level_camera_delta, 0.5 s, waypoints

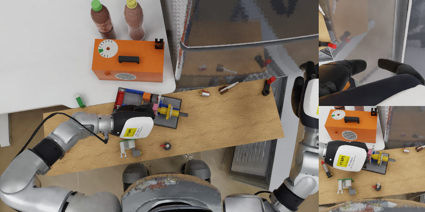R 374 610 220, 1 60 80, -3 -80 60, 21, tips -19 104 186, -18 138 194, -18 100 111, -38 101 108, -57 106 101. L -60 791 158, 14 82 55, 94 7 -34, 16, tips 10 105 187, 12 137 192, 12 102 112, 31 108 109, 49 113 101. Camera 891, 0 98 21, 100 0 0

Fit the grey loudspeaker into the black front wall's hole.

R500500500500500500506t500500500i500499500m500500500r500500500l500500500 L497501496500499500484i500500500
